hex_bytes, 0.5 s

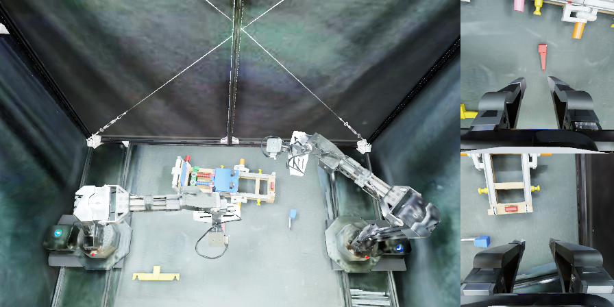R 244 1022 467, -14 98 16, 15 -14 98, 31. L -10 1099 282, 3 100 1, 100 -3 5, 30. Camera 1236, 3 90 44, 100 -3 0

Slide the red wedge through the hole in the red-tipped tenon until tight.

8008008008008008007EF7E98C2A5381181780B7EE
